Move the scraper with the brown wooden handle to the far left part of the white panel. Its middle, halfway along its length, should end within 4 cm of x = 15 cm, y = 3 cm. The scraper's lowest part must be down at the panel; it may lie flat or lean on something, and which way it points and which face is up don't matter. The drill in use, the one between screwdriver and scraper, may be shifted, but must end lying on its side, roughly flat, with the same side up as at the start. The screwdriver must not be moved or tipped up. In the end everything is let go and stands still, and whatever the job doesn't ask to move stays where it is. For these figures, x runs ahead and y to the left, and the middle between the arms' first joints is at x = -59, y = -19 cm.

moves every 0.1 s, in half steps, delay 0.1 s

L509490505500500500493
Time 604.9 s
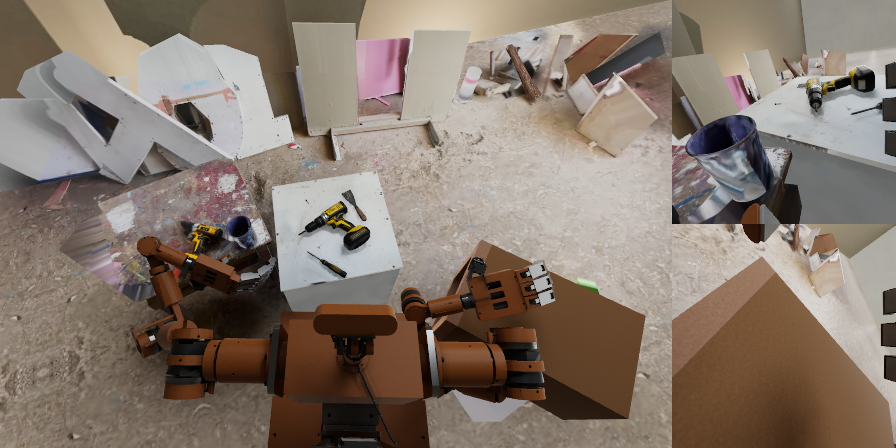C561 R621758348506585553420473553114e578808274 L404803382505537593594467509121e367795315

R501496498 L514478512500498500493
R501496498 L540462523494492499500e486482513
L562450532486486497500e490478524
L586446542477478497500
L602450550468472497500
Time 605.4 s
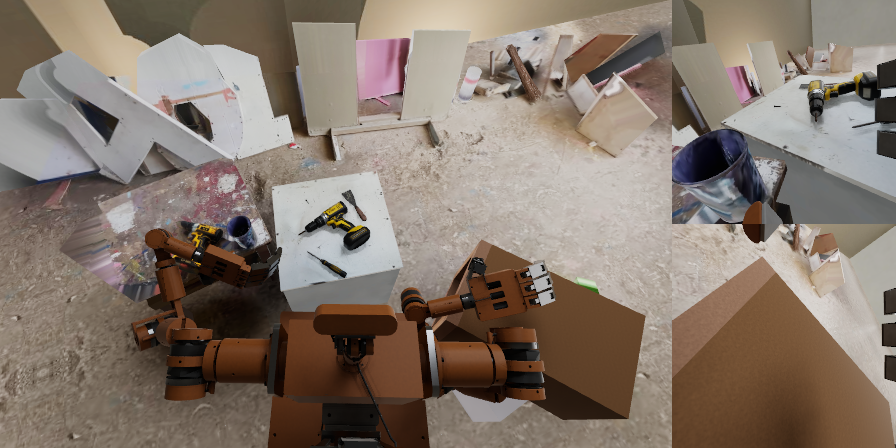C561 R621758348506585553420473553114e578808274 L415796386498546589593469519114e368793319

L610460554462466496490
L610468554457462496490
L611476555454462497500
L612482557454460497500
L613488555453458499489
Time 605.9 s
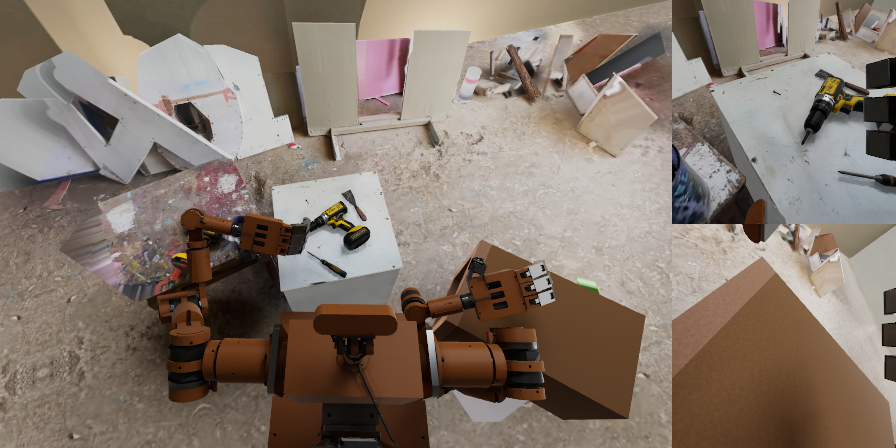C561 R621758348506585553420473553114e578808274 L444789398474577559580484558104e385790334

L610494554453460499488
L613500555453460496500
L613506555454460497500
L611512555456462498500
L610516554459466497500
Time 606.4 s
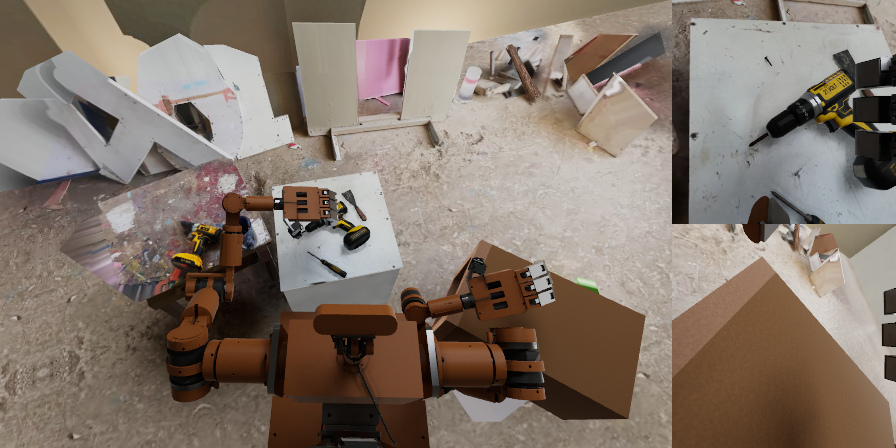C561 R621758348506585553420473553114e578808274 L474791411462592507553516583092e406783345

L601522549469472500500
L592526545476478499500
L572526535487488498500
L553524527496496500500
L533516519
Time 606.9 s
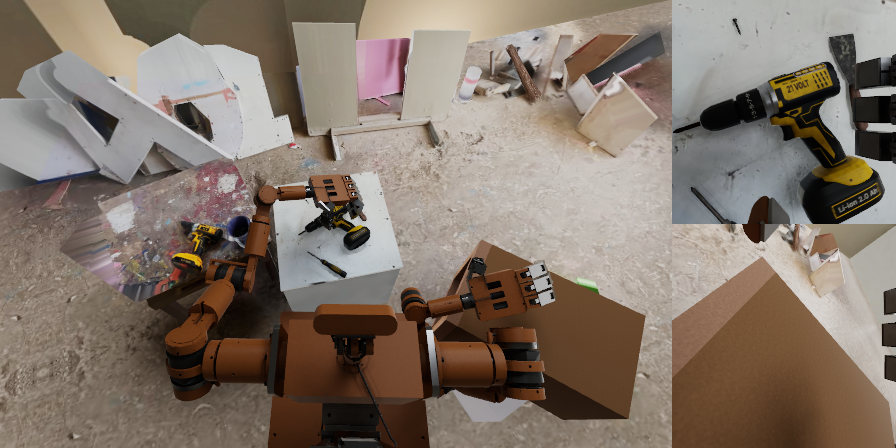C561 R621758348506585553420473553114e578808274 L497798421464591480537534586092e423775350

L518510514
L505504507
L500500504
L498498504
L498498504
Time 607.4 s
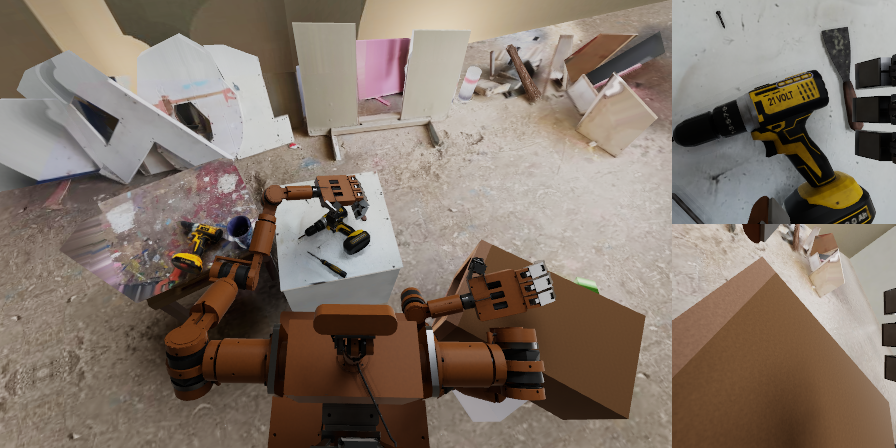C561 R621758348506585553420473553114e578808274 L501800423464591479537535586092e426773351

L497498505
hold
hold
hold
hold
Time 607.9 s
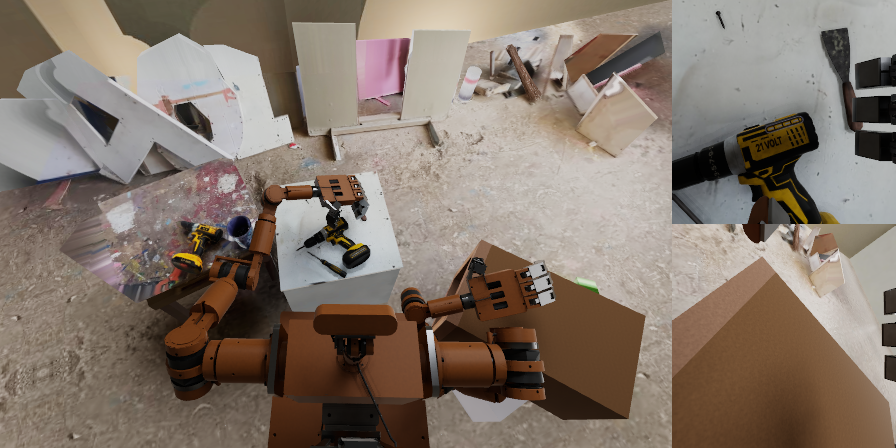C561 R621758348506585553420473553114e578808274 L501800423464591479537535586092e427772351

L509502509
L519504516
L536508532507496499492
L551514546514494498492
L559524548524494497483
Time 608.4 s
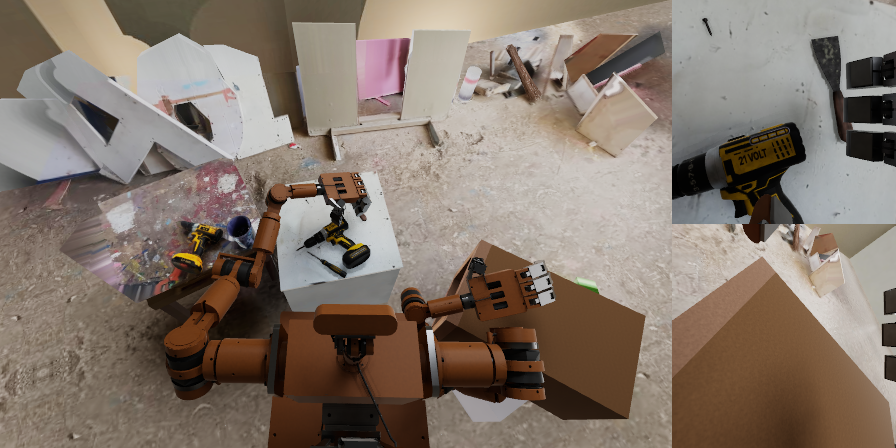C561 R621758348506585553420473553114e578808274 L506802428464592482536531588083e430770351

L560528549530492495481
L556538544532488494491
L552544540534488495486
L540546527526492498500e520522474
L531540518515494497500e514506487
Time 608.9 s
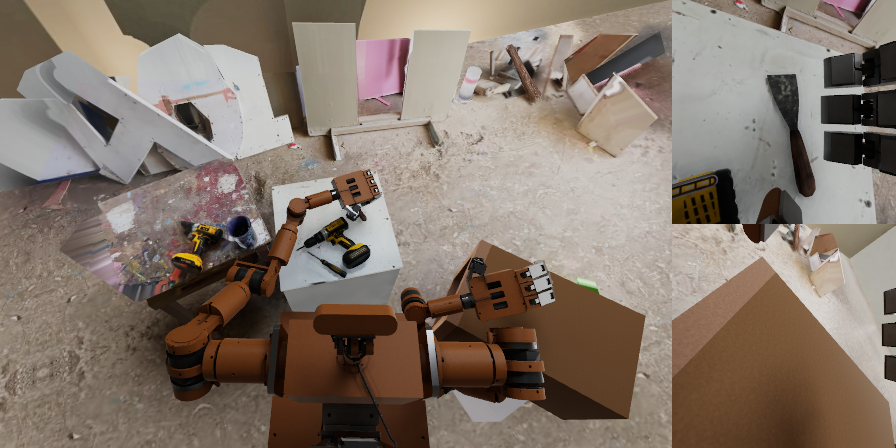C561 R621758348506585553420473553114e578808274 L521810441468594508529501596052e440773346

L516528513506496496500
L508520502
L504508500
hold
hold
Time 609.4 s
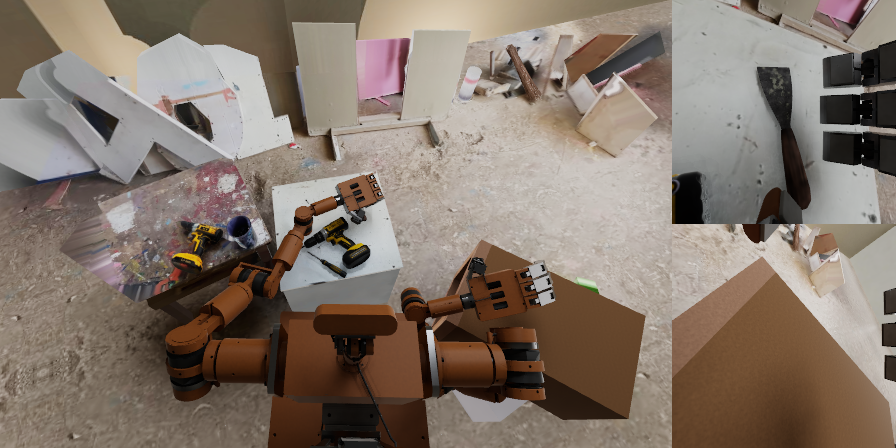C561 R621758348506585553420473553114e578808274 L524816443469594512527497596052e442773344

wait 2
L499506497500504500500
L498510495499508502500
L501522494
L501532498
L501532498
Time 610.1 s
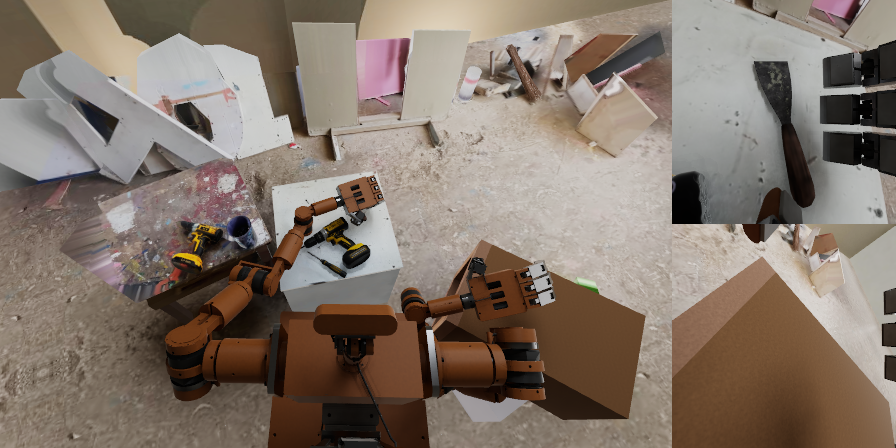C561 R621758348506585553420473553114e578808274 L524819443469594513531497595052e442771346

L501526498
L501516498
L501510498
L500506500
Le491496504
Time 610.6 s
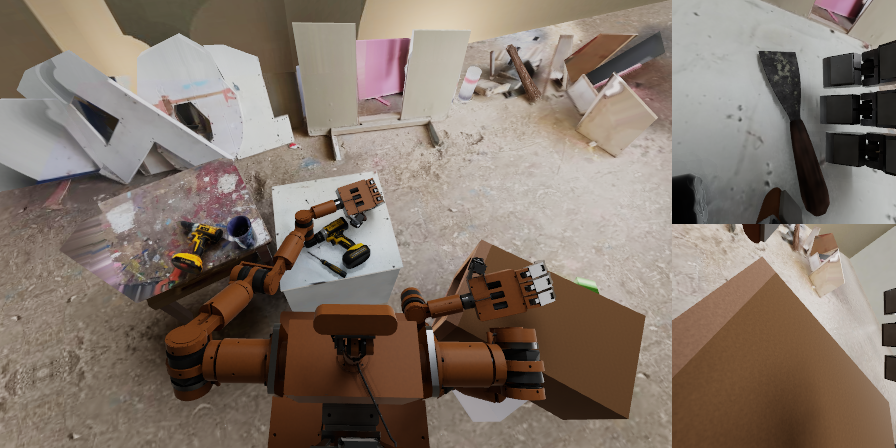C561 R621758348506585553420473553114e578808274 L524824443469594513530497595051e443770346

hold
hold
hold
hold
hold
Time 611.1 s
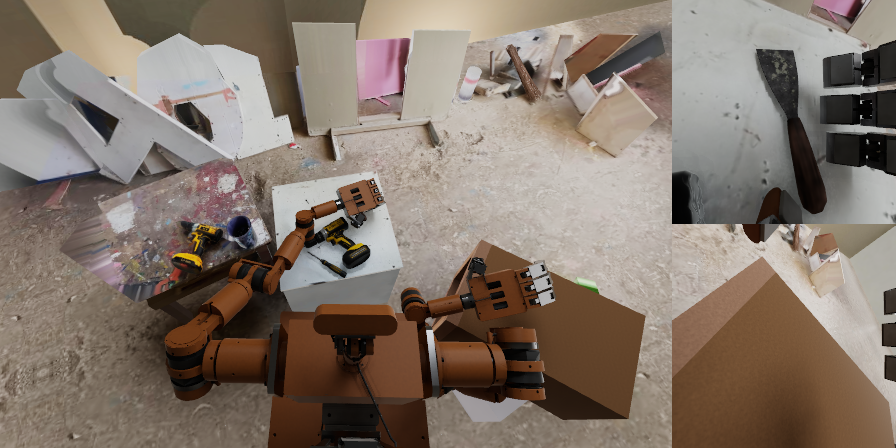C561 R621758348506585553420473553114e578808274 L524824443469594513531497595052e443769347

hold
L500500500500502500489
L500502500503502499489
L500506500501500498493
L500512500500500500489
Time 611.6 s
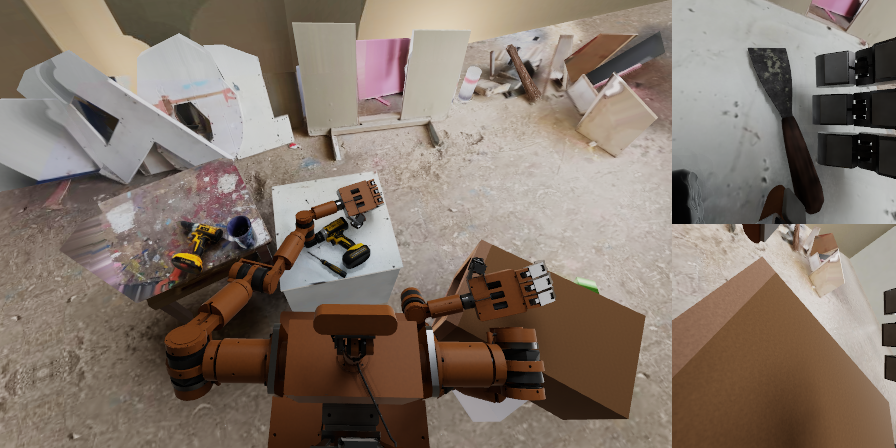C561 R621758348506585553420473553114e578808274 L525824442470594514531496595035e443769347

L503512499500502500494
L503512499500500500491
L500508500500500500491
L499506502502500501490
hold
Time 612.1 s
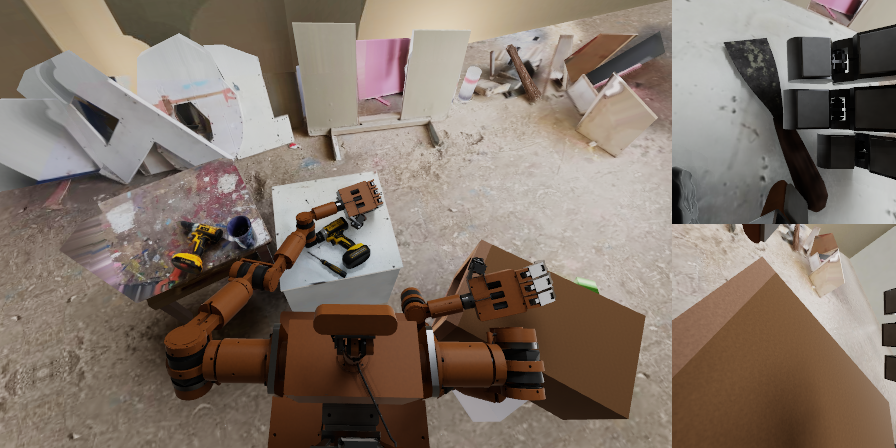C561 R621758348506585553420473553114e578808274 L525826442471595513531497595012e443767348

hold
L491500500
L493488501
L498470499
L499454502
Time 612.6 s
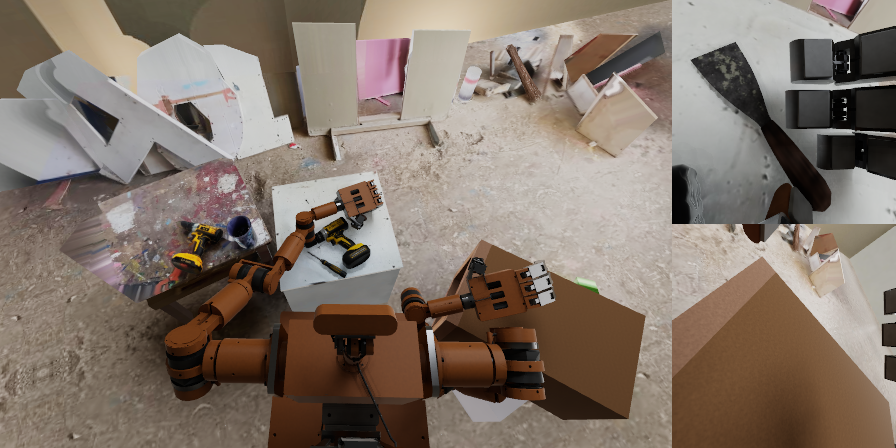C561 R621758348506585553420473553114e578808274 L525824442470595513531497595012e442770347

L499448502e473508504
L497446501e470502510
L496470503
L497492505
L499504502
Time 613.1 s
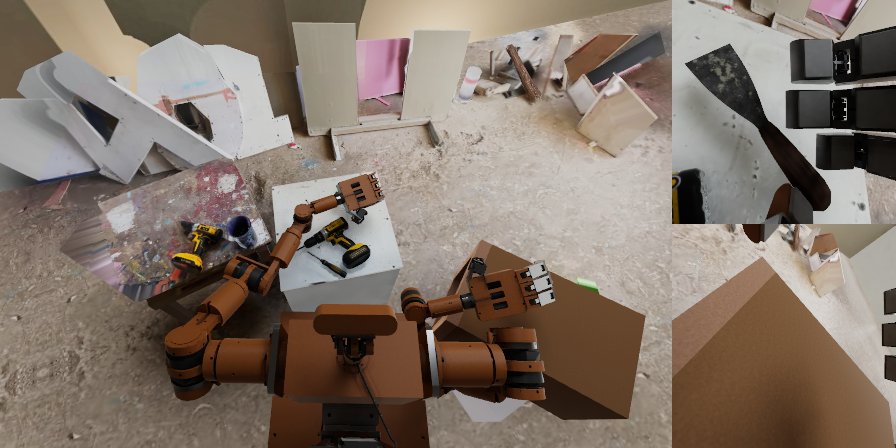C561 R621758348506585553420473553114e578808274 L525813442470594514531496595012e438772347

hold
L500500500
hold
hold
hold
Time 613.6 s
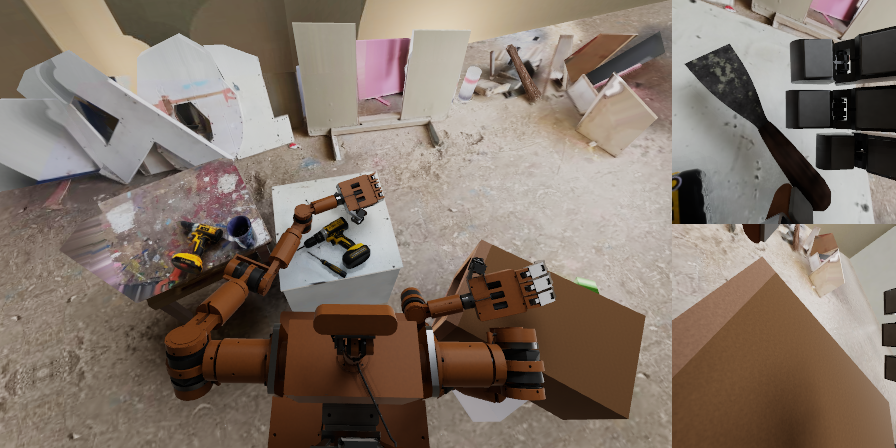C561 R621758348506585553420473553114e578808274 L525814442469594514531496595012e438772347

hold
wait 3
L490496506
L481492511500498500500
L458488526500488500500
L440482539500480500500
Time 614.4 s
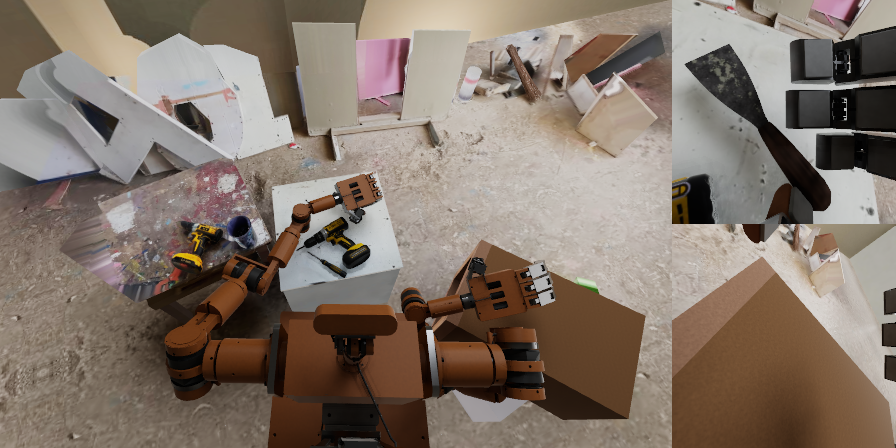C561 R621758348506585553420473553114e578808274 L522813443469594513530497595012e436773347

L418486550502466501500
L409494555500458500500
L407502556501454503500
L411504551501452503500
L418506550503450504500
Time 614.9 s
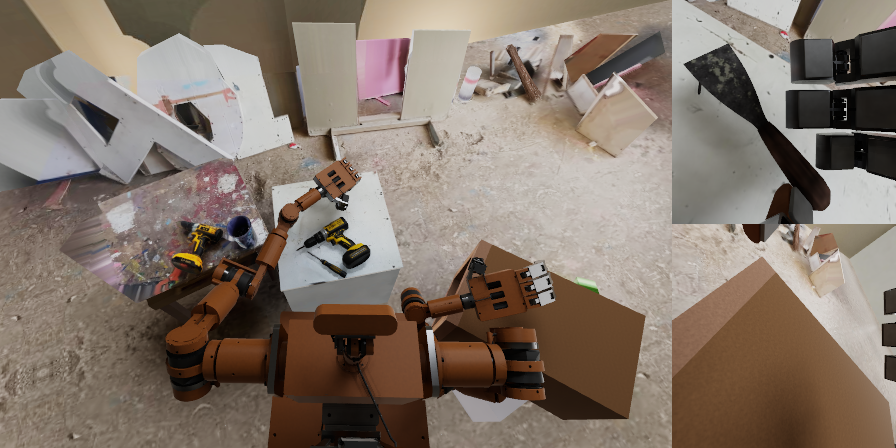C561 R621758348506585553420473553114e578808274 L501810456468595500495498600012e427779345

L421510549503450504500
L425514545502452505500
L430518541502452505500
L441526533501454503500
L449528530500456500500
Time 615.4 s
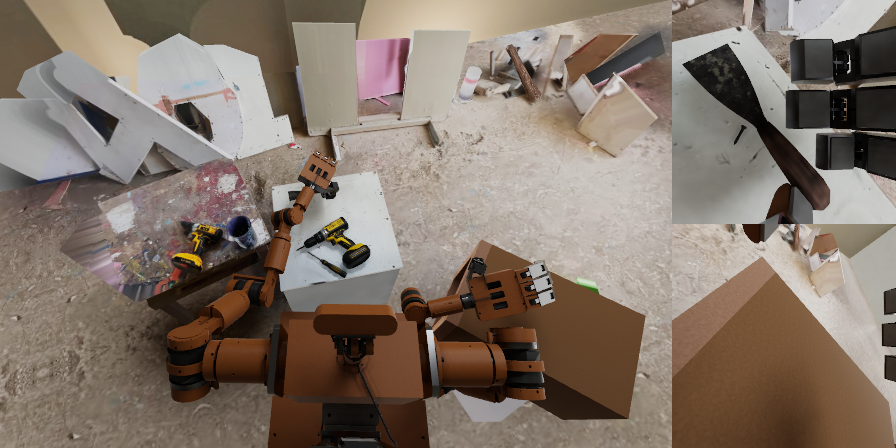C561 R621758348506585553420473553114e578808274 L480813469469594487451496587012e439781340

L458534526498466499500
L464538522498474499500
L479538514500486500500
L487534509
L494526504
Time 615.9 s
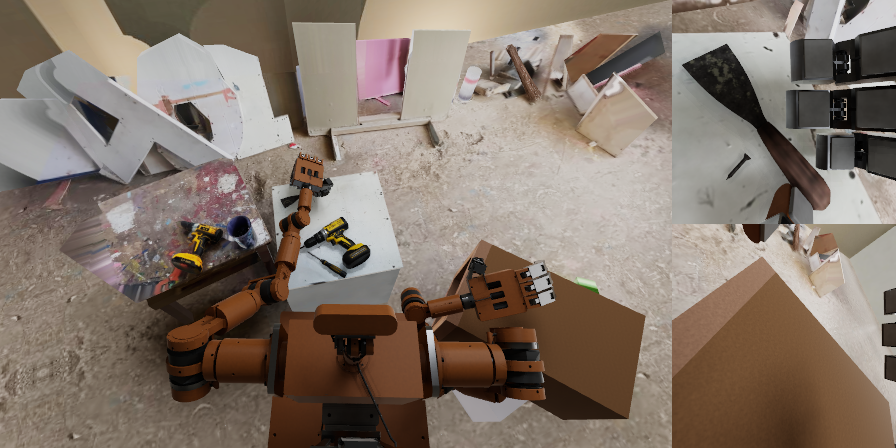C561 R621758348506585553420473553114e578808274 L471823474474594479431497573012e450774341

L496516503
L497506501
hold
hold
hold
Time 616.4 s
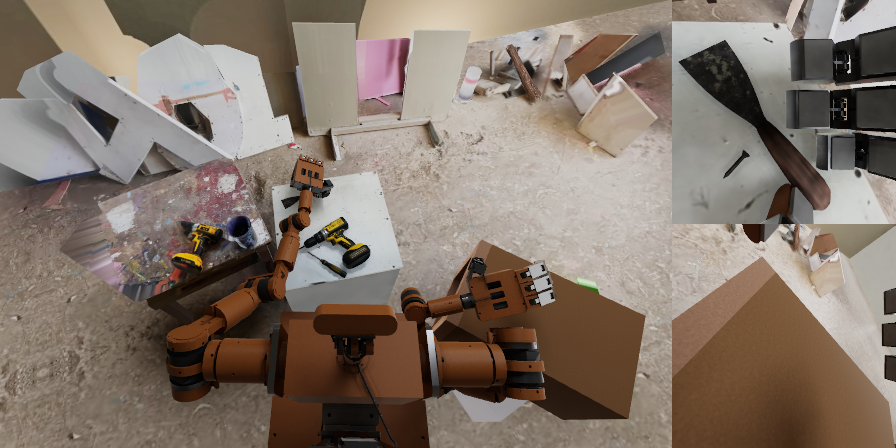C561 R621758348506585553420473553114e578808274 L471825475474594479431497573012e447774342

hold
L500498500502500501521
L500496500502500501521
L500492500504500502522
L500486500506500501514
L500476500508500502513
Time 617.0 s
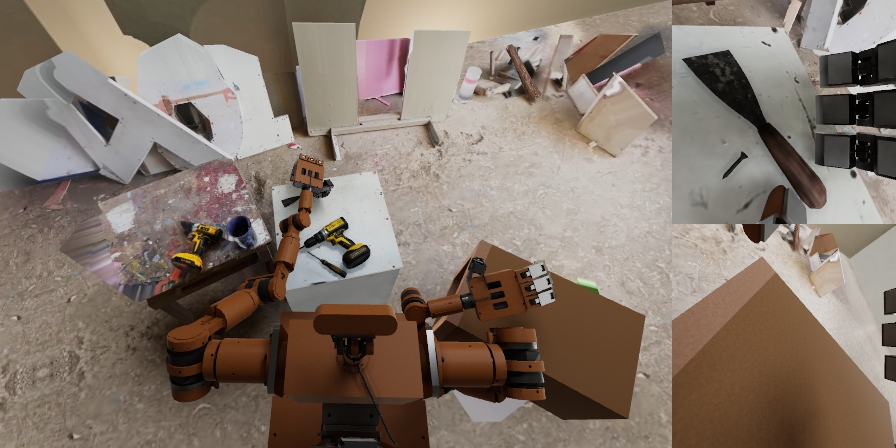C561 R621758348506585553420473553114e578808274 L471824475473595482431495572047e448775341

L500470500513500502507
L501454494519502503520
L501442489522500505519
L502440479524500506525
L503442472524500506519
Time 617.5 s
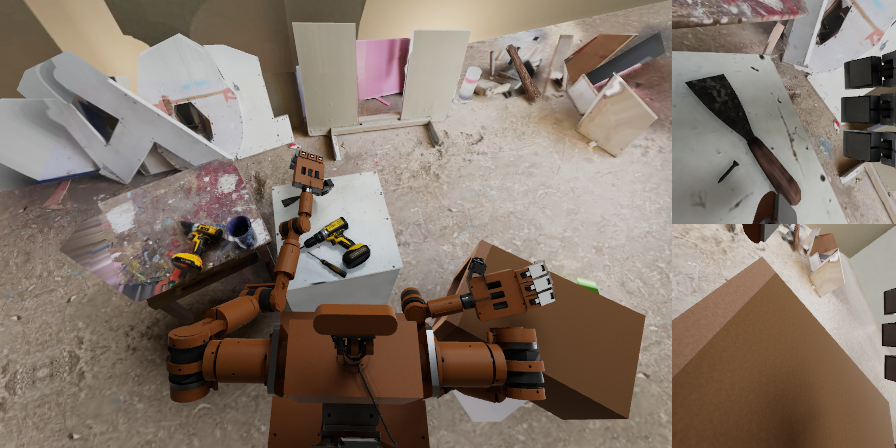C561 R621758348506585553420473553114e578808274 L470812474470595497432481571084e447782334

L505456473518500505524
L503472477513500502517
L502486487506500501505e488516489
Le489506499
hold
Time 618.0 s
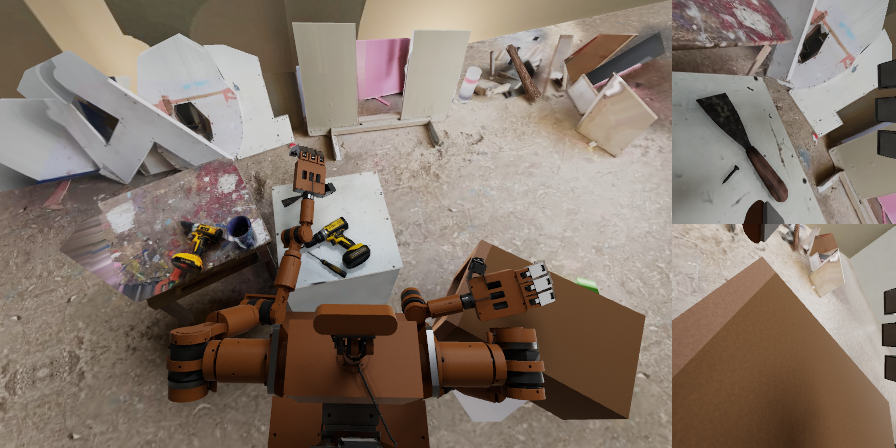C561 R621758348506585553420473553114e578808274 L471804468467594508433471568113e447789327

hold
hold
hold
hold
hold
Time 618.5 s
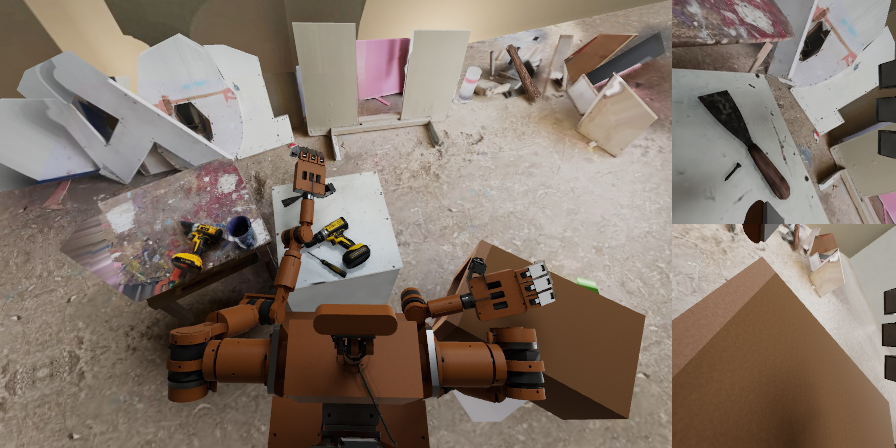C561 R621758348506585553420473553114e578808274 L471804468468594508433471568114e446789327

hold
hold
hold
hold
hold
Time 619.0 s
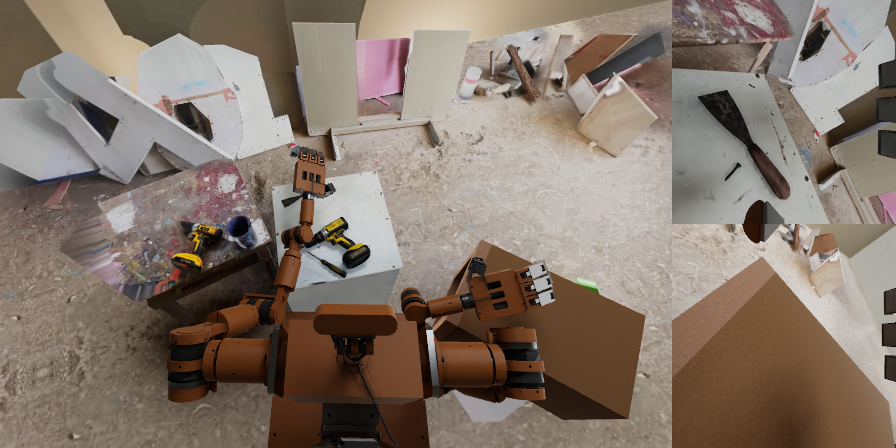C561 R621758348506585553420473553114e578808274 L471804468468594508433471568114e446789327

hold
hold
hold
hold
hold
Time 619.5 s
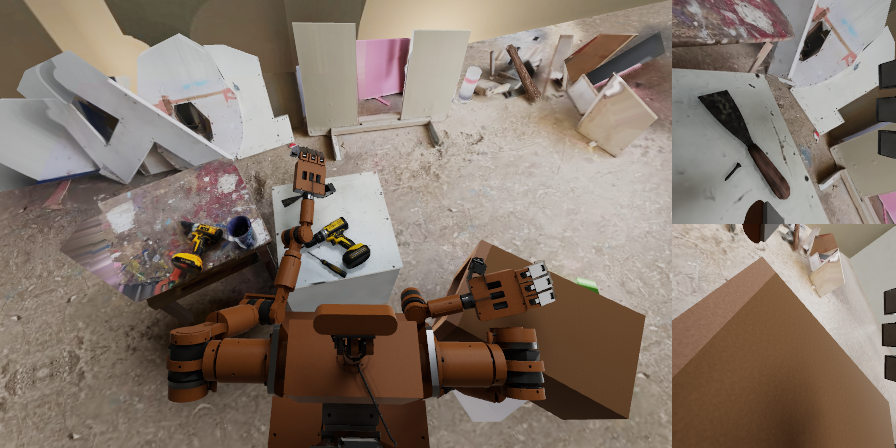C561 R621758348506585553420473553114e578808274 L471804468468594508433471568114e446789327

done
